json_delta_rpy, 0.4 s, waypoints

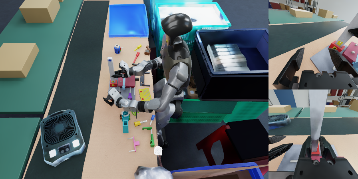R 354 -41 106, 97 -5 -25, -6 -100 -1, 18. L 389 70 60, 67 -69 -27, -68 -72 16, 68. Camera 260 737 948, -3 -61 -79, -100 5 0

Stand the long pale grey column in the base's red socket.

{"right": {"position": {"x": 0.0, "y": 0.0, "z": -13.9}, "rotation": {"roll": -0.3, "pitch": -0.2, "yaw": 0.2}, "grip": 0.00}, "left": {"position": {"x": 0.0, "y": 0.0, "z": -0.1}, "grip": 0.83}}
